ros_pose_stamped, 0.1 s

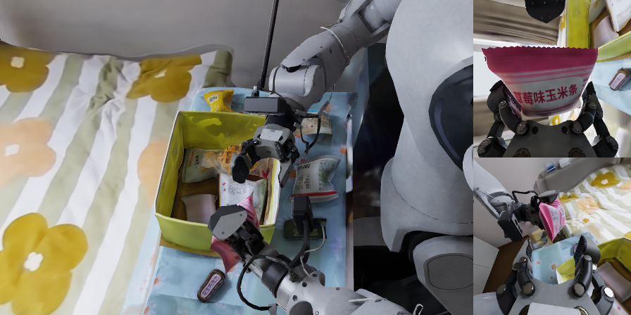R 317 126 268, 21 97 -12, 93 -24 -29, 87. L 358 223 242, 78 -60 -17, -24 -3 -97, 117. Camera 280 610 923, 10 -63 -77, -99 -15 0
right_pose: {position: {x: 0.3174, y: 0.1263, z: 0.2677}, orientation: {x: -0.646, y: -0.377, z: -0.449, w: 0.489}}
right_gripper: {position: 0.0870}
left_pose: {position: {x: 0.3582, y: 0.2229, z: 0.2419}, orientation: {x: -0.398, y: 0.655, z: -0.599, w: 0.232}}
left_gripper: {position: 0.1167}

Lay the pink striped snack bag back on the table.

right_pose: {position: {x: 0.3185, y: 0.1339, z: 0.2667}, orientation: {x: -0.641, y: -0.397, z: -0.451, w: 0.478}}
right_gripper: {position: 0.0863}
left_pose: {position: {x: 0.3606, y: 0.2222, z: 0.2445}, orientation: {x: -0.412, y: 0.641, z: -0.605, w: 0.231}}
left_gripper: {position: 0.1144}
